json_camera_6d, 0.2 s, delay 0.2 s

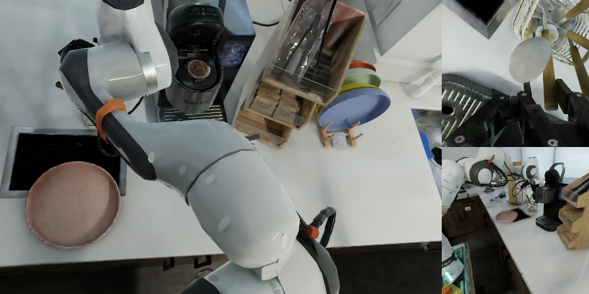R -243 -156 799, -28 22 93, -62 -78 -1, 33. Camera 864, 25 -38 -89
{"arm": {"position": [-0.243, -0.156, 0.799], "rotation": [-0.728, 0.584, -0.359, -0.623, -0.782, -0.007], "gripper": 0.033}}

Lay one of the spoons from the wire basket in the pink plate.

{"arm": {"position": [-0.248, -0.162, 0.804], "rotation": [-0.738, 0.573, -0.356, -0.607, -0.794, -0.020], "gripper": 0.000}}
